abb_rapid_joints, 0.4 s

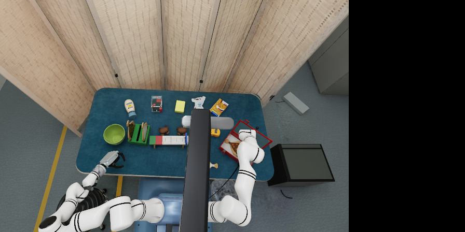R joints 70 -77 -26 -43 -25 -64 128, 343 -424 47, 65 15 -74, -61 -49 -63, 25, tips -30 81 134, -35 121 133, -30 80 72, -46 84 67, -64 89 60. L joints 18 -62 -50 -99 157 24 -75, 256 331 137, -14 -85 -50, 98 -6 -16, 24, tips 34 81 133, 39 120 132, 32 81 71, 49 85 65, 66 90 57. Camera 4 31 1297, 45 -1 -89, 2 -100 2
T_ROB_R: MoveAbsJ [69.9,-76.9,-26.1,-43.0,-24.6,-63.8,128.1], vmax, fine, tool0;
T_ROB_R: g_MoveTo 25.4;
T_ROB_R: Set_thumb [-30.4,80.8,134.4];
T_ROB_R: Set_index [-34.9,120.9,133.5];
T_ROB_R: Set_middle [-29.5,79.8,72.3];
T_ROB_R: Set_ring [-46.4,83.5,66.6];
T_ROB_R: Set_little [-63.7,88.8,60.0];
T_ROB_L: MoveAbsJ [17.7,-62.4,-49.7,-99.0,157.0,24.4,-74.7], vmax, fine, tool0;
T_ROB_L: g_MoveTo 23.8;
T_ROB_L: Set_thumb [33.7,80.9,133.1];
T_ROB_L: Set_index [38.9,120.5,131.6];
T_ROB_L: Set_middle [32.1,80.6,71.5];
T_ROB_L: Set_ring [49.1,85.2,65.1];
T_ROB_L: Set_little [65.5,90.2,57.4];

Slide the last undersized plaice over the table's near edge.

T_ROB_R: MoveAbsJ [72.7,-71.5,-26.7,-48.5,-24.9,-64.2,127.9], vmax, fine, tool0;
T_ROB_R: g_MoveTo 32.0;
T_ROB_R: Set_thumb [-30.4,81.0,134.4];
T_ROB_R: Set_index [-34.9,120.6,133.4];
T_ROB_R: Set_middle [-29.5,79.8,72.2];
T_ROB_L: g_MoveTo 29.7;
T_ROB_L: Set_thumb [33.7,81.3,132.9];
T_ROB_L: Set_index [38.8,120.0,131.5];
T_ROB_L: Set_middle [32.0,80.6,71.4];
